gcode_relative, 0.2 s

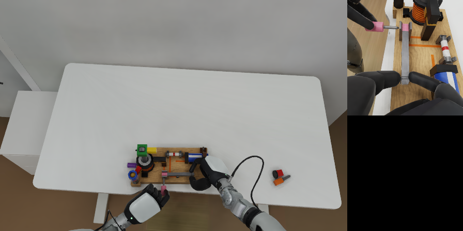R 323 -98 66, 6 69 -73, 100 0 7, 12, tips -11 99 187, -10 125 190, -17 98 120, -37 101 116, -58 103 121. L 257 8 59, 70 -53 -48, -1 -68 74, 18, tips -6 87 196, -5 120 199, 5 92 124, 26 97 121, 46 101 126. Camera -3 -30 1193, 45 0 -89, 0 -100 0

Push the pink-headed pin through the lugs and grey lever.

T1 G91 G1 X0.1 Y0.3 Z0.1 A0.0 B0.0 C0.0 S0.0
T2 G91 G1 X3.7 Y-0.2 Z0.1 A0.0 B0.0 C0.0 S0.0
